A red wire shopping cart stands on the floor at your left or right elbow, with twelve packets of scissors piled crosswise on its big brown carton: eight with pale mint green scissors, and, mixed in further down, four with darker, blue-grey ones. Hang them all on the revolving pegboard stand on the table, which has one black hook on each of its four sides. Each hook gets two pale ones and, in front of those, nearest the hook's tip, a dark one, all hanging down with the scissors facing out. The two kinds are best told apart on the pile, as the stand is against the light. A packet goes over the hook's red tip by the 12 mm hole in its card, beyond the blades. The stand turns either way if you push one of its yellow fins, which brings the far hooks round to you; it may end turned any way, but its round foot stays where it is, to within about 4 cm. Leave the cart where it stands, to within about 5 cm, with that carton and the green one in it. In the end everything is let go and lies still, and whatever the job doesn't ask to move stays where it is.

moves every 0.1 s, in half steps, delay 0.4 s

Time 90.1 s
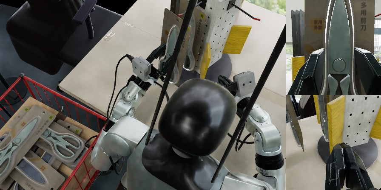C559 R554674370460518590591500541000e580686293 L522659384566452558565496424038e471697319

L480484505506494494490
L482486504505494497490
L489488502505496497490
L495494503
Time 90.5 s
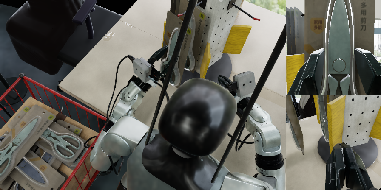C559 R554674370460518590591500541000e580686293 L522659384566452558564496423038e471697319

L498496501
hold
hold
hold
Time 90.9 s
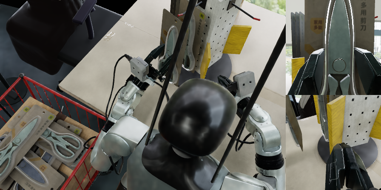C559 R554674370460518590591500541000e580686293 L520657385564449558566497425038e471697318

L501500506
L505498511
L505498511
L506502513
L507506515
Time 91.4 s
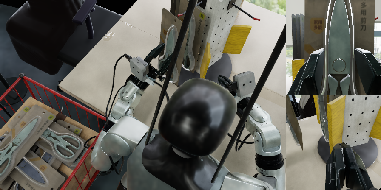C559 R554674370460518590591500541000e580686293 L520656385563449558566497425038e471698319

L504506514
L507508515
L508506514
L509506511
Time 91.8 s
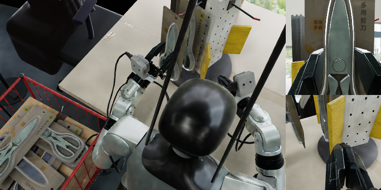C559 R554674370460518590591500541000e580686293 L521656387563448557566497425038e472698321

L512508509
L512508509
L511506507
L511508507
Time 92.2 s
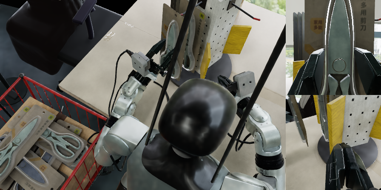C559 R554674370460518590591500541000e580686293 L521656389562448558566495425038e473698323

L514508508
L514508508
L514508508
L515506509
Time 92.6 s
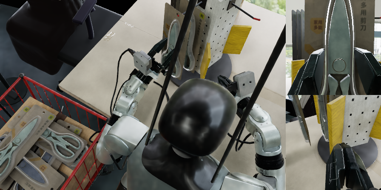C559 R554674370460518590591500541000e580686293 L522657390563448558566496425038e474698324

L516506507
L517506508
L515504509
L515502509
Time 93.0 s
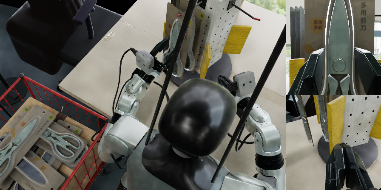C559 R554674370460518590591500541000e580686293 L524658392563448558566496425038e476698325

L515502509
L517502508
L515502509
L515502509
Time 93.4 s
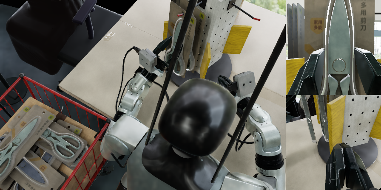C559 R554674370460518590591500541000e580686293 L526658394563448558566496425038e477698327

L515502509
L513502506
L508502502
L506500499
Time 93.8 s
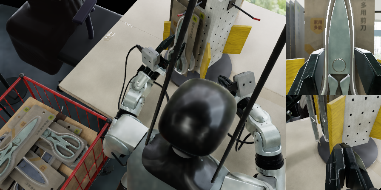C559 R554674370460518590591500541000e580686293 L528659395563449558566496425038e479698329

L506498499
L506498499
L506498499
L504500500
